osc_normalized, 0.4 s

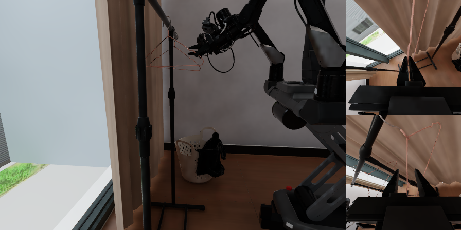R 531 -295 437, 93 35 -12, 17 -70 -69, 39. L 444 139 398, 86 -1 -52, -23 -90 -37, 4. Camera 360 1087 361, 20 -95 -24, -98 -20 -1

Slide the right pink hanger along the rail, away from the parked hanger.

[0.000, 0.000, 0.000, 0.000, 0.000, 0.000, 0.17, -0.049, 0.123, 0.007, -0.016, 0.009, 0.089, 1.00]
